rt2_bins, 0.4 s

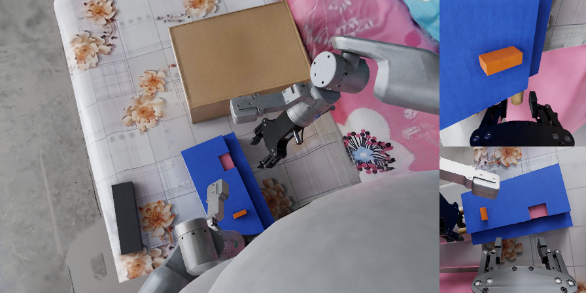R 312 -96 188, -15 54 -83, 96 -11 -24, 50. L 132 -55 75, -12 -54 -83, 8 -84 53, 30. Camera 130 51 1026, 25 -8 -96, -31 -95 0

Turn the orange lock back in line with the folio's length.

0 118 129 127 123 110 207 70 130 182 167 127 128 128 140
